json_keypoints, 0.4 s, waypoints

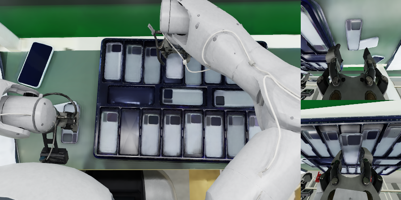R 456 -254 89, 1 1 -100, -4 -100 -1, 53. L 247 88 81, 4 -1 -100, 5 100 -1, 65. Camera 151 -196 900, 19 3 -98, 0 -100 -3
{"right": {"points": [454.8, -254.8, 208.7, 457.0, -217.5, 89.1, 454.0, -289.9, 88.4]}, "left": {"points": [241.9, 89.7, 201.3, 249.0, 130.7, 81.1, 245.2, 46.1, 81.8]}}

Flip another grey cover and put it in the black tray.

{"right": {"points": [455.5, -252.6, 208.4, 457.2, -221.2, 88.6, 454.5, -282.7, 88.2]}, "left": {"points": [239.7, 89.1, 200.8, 248.8, 132.3, 81.3, 243.9, 46.9, 80.6]}}
